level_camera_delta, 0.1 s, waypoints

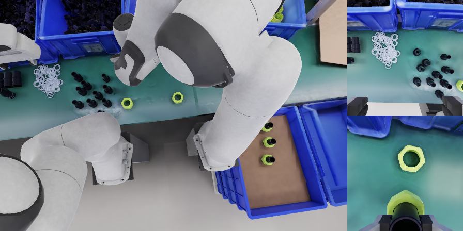R -143 773 403, 2 100 1, 97 -2 25, 29. L -501 561 301, 0 100 0, 99 0 15, 78. Camera 865, 0 97 23, 100 0 0

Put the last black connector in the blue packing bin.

R532486492499511501489 L499500500
